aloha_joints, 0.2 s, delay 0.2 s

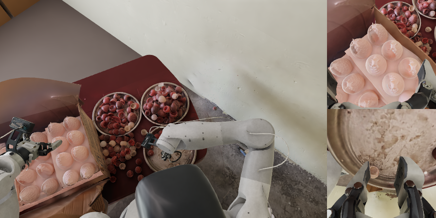R joints 13 -70 -22 -108 17 28 69, 316 -19 66, 1 4 -100, 83 -55 -1, 38. L joints 128 -29 -162 -118 -7 -19 -76, 360 439 342, 75 -30 -58, -39 -92 -2, 126. Camera 43 17 1169, 42 -3 -91, -9 -100 -1
[2.232, -0.514, -2.833, -2.063, -0.128, -0.325, -1.320, 1.00, 0.227, -1.227, -0.391, -1.884, 0.304, 0.483, 1.210, 0.30]

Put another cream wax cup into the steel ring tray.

[2.232, -0.514, -2.833, -2.063, -0.128, -0.325, -1.320, 1.00, 0.216, -1.345, -0.402, -1.670, 0.313, 0.312, 1.202, 0.30]
